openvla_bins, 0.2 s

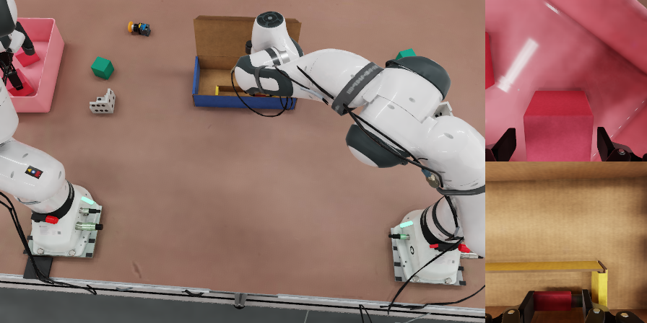R 65 -217 1329, 0 41 91, 100 2 -1, 52. L -747 -268 1305, -13 46 88, 58 76 -31, 83. Camera 1166, 2 -39 -92

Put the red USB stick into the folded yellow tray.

128 128 128 128 128 128 34 128 128 128 128 128 128 238
